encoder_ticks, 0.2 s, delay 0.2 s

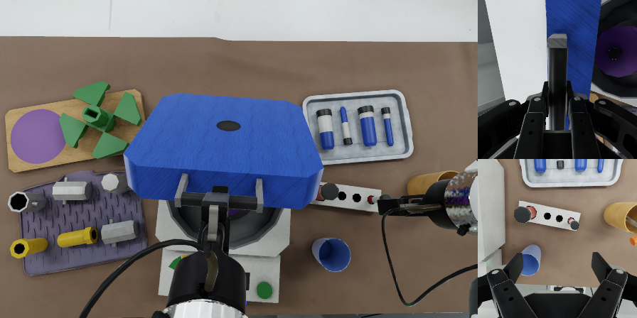R joints 61 -27 -42 -121 -18 100 23, 449 -318 271, 0 0 -100, 7 -100 0, 88. L joints -18 -21 -30 -113 23 127 39, 455 27 432, 69 -5 -73, -73 4 -69, 20. Camera 444 9 851, 16 -2 -99, 0 -100 2
2746,1743,1565,666,1842,3189,2309,88,1840,1813,1710,767,2305,3495,2489,20

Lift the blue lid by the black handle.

2746,1743,1565,666,1842,3189,2309,88,1895,1933,1691,897,2415,3532,2478,0
